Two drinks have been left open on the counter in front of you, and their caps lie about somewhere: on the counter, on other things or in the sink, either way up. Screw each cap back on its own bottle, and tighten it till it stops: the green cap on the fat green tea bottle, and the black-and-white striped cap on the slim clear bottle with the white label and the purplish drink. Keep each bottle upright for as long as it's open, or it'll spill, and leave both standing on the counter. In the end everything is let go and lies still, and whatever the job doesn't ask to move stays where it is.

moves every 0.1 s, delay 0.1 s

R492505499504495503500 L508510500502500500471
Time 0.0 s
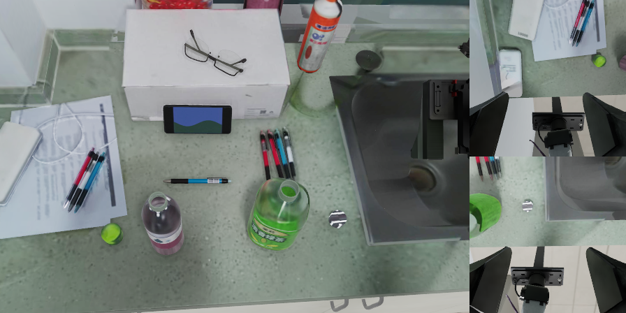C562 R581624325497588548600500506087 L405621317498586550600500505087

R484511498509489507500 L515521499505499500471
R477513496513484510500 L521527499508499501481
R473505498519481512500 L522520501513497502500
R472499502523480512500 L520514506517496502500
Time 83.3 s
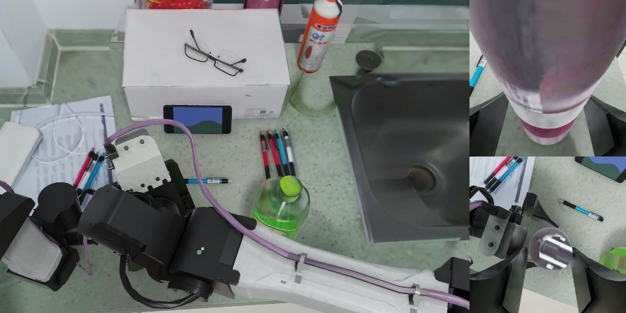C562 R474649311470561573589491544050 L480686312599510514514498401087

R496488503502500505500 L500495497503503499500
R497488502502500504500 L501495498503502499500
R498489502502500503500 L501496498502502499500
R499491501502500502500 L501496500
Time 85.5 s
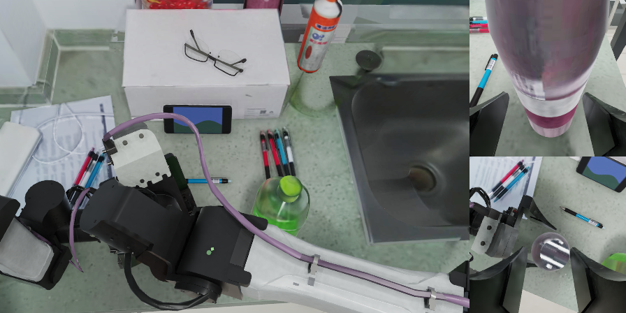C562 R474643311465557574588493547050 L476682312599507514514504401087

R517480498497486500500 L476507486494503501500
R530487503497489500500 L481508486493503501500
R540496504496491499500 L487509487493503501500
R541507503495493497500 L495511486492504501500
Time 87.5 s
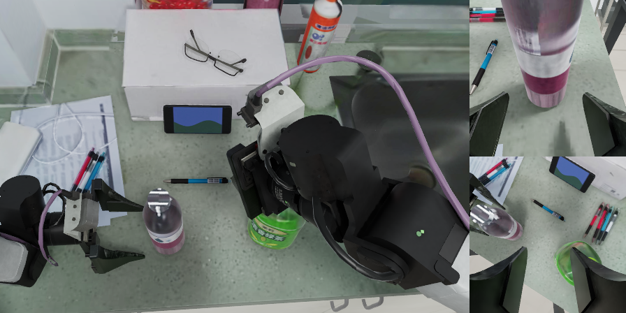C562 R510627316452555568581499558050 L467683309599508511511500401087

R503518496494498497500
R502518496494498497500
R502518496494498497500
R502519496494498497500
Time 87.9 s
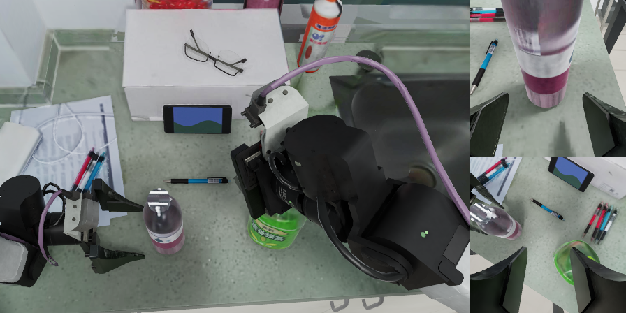C562 R510627316452555568581499559050 L467683309599508511511500401087

R502516497494498497500
R501511498496499498500
R499505499
R498504500
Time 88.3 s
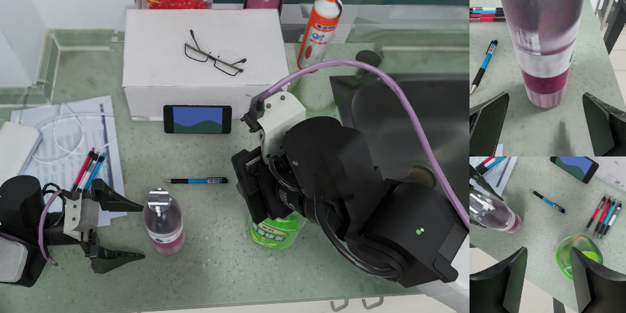C562 R511631315452559565580500560050 L467683309599508511511500401087

R498503500
R499503501
R499503501
R499503501
R499502501
R499502501
hold
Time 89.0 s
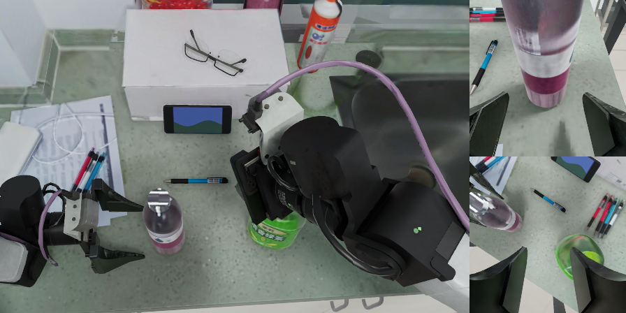C562 R511631314452560564580500560050 L467683309599508511511500401087

hold
hold
hold
hold
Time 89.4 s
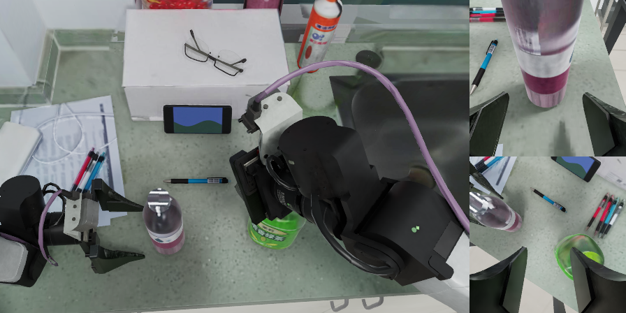C562 R511632315452560564580500560050 L467683309599508511511500401087

hold
hold
hold
hold
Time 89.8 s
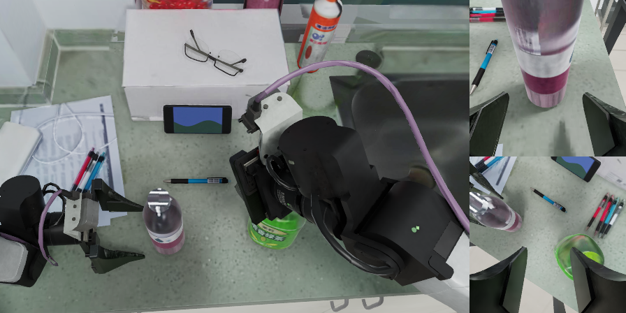C562 R511632315452560564580500560050 L467683309599508511511500401087

hold
hold
hold
hold
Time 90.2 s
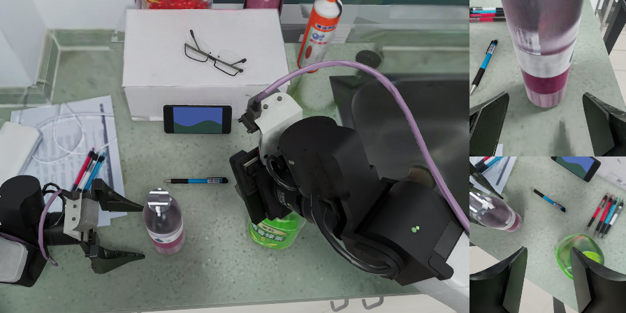C562 R511632315452560564580500560050 L467683309599508511511500401087

done
